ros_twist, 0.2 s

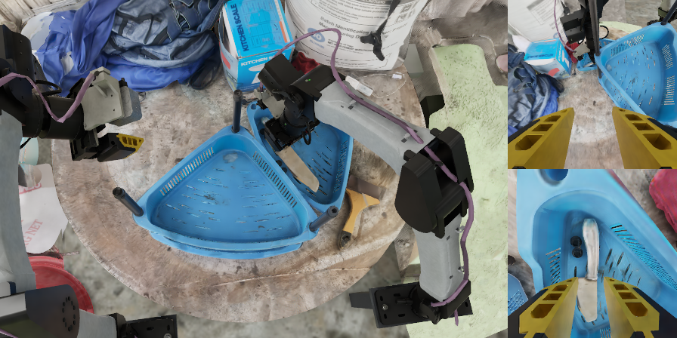R 391 -65 39, 8 5 -100, 49 -87 -1, 34. L 335 221 276, 16 -72 -67, -99 -11 -11, 49. Camera 62 100 830, 31 -10 -95, -12 -99 7

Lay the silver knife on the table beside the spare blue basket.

right_twist: {linear: {x: 0.002, y: 0.003, z: -0.031}, angular: {x: 0.00, y: 0.00, z: 0.00}}
right_gripper: {position: 0.034}
left_twist: {linear: {x: 0.000, y: 0.000, z: 0.000}, angular: {x: 0.00, y: 0.00, z: 0.00}}
left_gripper: {position: 0.050}
